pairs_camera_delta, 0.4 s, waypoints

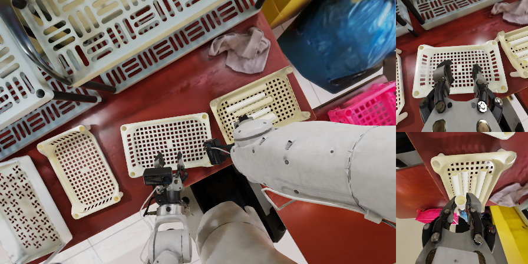R 143 -10 610, 11 -17 98, -37 -92 -12, 21. L -86 75 624, -8 -88 48, 100 -9 -1, 45. Camera 733, 0 10 -100

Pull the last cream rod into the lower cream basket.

R: position x=+12 y=-9 z=+28 rotation rx=-0.4 ry=+2.8 rz=-1.5 grip=-21 | L: position x=+0 y=+1 z=+0 rotation rx=+0.1 ry=+0.0 rz=-0.1 grip=+1
